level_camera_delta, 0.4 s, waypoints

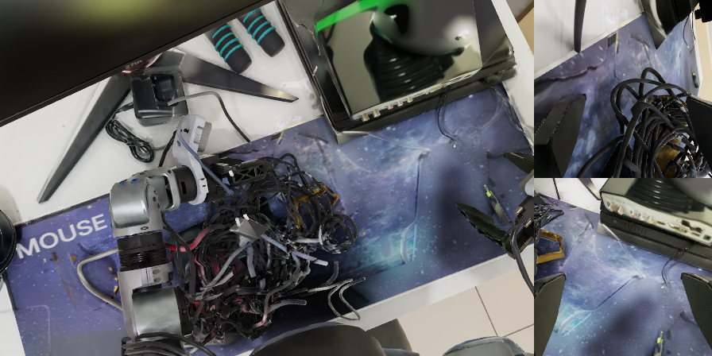R 269 665 108, -56 59 58, 73 3 68, 82. L -21 804 157, 81 48 33, 56 -80 -21, 73. Camera 843, 0 99 17, 100 0 0

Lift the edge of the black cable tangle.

L511502497498500497501
